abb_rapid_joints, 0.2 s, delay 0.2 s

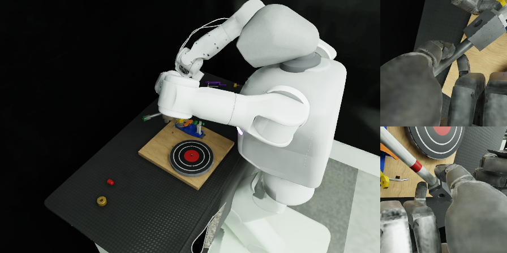R joints 120 -12 -52 77 -11 19 -24, 458 -9 204, -53 36 -77, -75 22 62, 23, tips -42 -81 195, -38 -108 194, -21 -77 97, -3 -80 91, 17 -87 79. L joints 111 -22 -34 84 75 -59 -25, 497 51 199, 45 -61 -65, -57 37 -74, 10, tips -40 91 190, -39 107 190, -20 80 101, 0 82 92, 19 85 84. Camera -75 837 1086, 35 -61 -71, -86 -51 1
T_ROB_R: MoveAbsJ [120.0,-11.9,-51.5,76.8,-10.8,19.1,-24.0], vmax, fine, tool0;
T_ROB_R: g_MoveTo 22.7;
T_ROB_R: Set_thumb [-41.9,-80.6,195.3];
T_ROB_R: Set_index [-37.8,-108.4,193.8];
T_ROB_R: Set_middle [-21.4,-76.6,97.0];
T_ROB_R: Set_ring [-2.9,-80.1,91.3];
T_ROB_R: Set_little [17.1,-86.7,79.3];
T_ROB_L: MoveAbsJ [110.8,-22.3,-34.0,83.8,75.0,-58.5,-24.7], vmax, fine, tool0;
T_ROB_L: g_MoveTo 9.8;
T_ROB_L: Set_thumb [-39.9,91.0,190.1];
T_ROB_L: Set_index [-39.3,107.0,190.5];
T_ROB_L: Set_middle [-20.3,79.7,100.5];
T_ROB_L: Set_ring [0.0,81.8,91.5];
T_ROB_L: Set_little [18.9,85.5,83.9];

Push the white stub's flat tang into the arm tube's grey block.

T_ROB_R: MoveAbsJ [122.6,-10.9,-53.8,74.2,-8.6,22.6,-22.2], vmax, fine, tool0;
T_ROB_R: g_MoveTo 25.2;
T_ROB_R: Set_thumb [-41.6,-81.2,195.0];
T_ROB_R: Set_index [-37.6,-107.9,193.5];
T_ROB_L: g_MoveTo 0.0;
